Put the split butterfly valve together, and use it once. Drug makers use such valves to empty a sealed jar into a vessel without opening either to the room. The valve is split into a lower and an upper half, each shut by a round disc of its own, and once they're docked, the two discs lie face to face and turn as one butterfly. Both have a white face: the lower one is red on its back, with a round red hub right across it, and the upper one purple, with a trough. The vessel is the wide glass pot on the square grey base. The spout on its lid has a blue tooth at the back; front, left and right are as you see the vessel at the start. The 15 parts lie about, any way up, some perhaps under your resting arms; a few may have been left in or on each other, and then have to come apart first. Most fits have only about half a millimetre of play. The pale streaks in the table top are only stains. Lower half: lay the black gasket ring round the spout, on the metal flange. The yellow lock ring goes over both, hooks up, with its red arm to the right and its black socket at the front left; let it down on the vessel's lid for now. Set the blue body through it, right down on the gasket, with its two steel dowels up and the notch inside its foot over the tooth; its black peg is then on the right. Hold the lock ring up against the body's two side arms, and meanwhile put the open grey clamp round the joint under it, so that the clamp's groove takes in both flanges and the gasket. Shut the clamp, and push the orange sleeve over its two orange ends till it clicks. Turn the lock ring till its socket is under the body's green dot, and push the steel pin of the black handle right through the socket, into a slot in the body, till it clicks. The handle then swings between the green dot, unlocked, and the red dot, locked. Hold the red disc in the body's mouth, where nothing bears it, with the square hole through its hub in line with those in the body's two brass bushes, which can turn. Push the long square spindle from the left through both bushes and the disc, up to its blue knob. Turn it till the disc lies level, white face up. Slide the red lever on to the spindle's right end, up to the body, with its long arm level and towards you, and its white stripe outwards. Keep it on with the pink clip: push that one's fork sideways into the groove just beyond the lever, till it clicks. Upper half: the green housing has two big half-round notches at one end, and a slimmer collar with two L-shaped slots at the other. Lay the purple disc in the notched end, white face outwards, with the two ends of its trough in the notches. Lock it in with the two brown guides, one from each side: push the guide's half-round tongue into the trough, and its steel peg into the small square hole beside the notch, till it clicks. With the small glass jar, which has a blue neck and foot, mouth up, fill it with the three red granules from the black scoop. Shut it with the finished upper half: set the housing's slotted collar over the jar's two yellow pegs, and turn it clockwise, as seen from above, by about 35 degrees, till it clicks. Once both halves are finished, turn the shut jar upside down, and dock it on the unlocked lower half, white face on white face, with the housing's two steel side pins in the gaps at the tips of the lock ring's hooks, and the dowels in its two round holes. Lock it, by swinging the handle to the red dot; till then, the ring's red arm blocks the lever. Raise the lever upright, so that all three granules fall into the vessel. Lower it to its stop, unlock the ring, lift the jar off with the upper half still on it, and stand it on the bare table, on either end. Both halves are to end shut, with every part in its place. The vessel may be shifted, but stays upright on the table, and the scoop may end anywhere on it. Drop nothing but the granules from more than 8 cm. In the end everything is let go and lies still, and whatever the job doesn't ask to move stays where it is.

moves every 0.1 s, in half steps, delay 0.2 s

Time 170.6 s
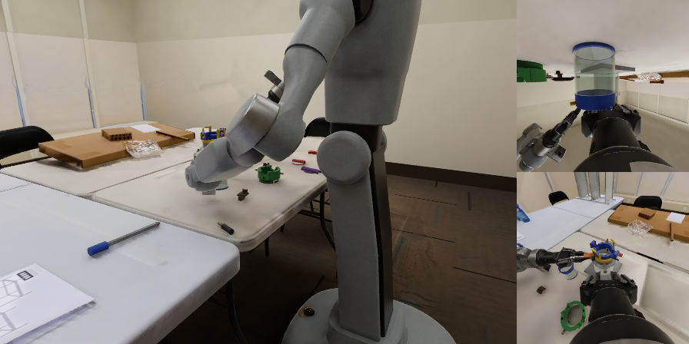C517 R482556556430571498498501600031e597483623 L460563542495500600400500495022e505522395

L499498504
Le507508505
L500500500
hold
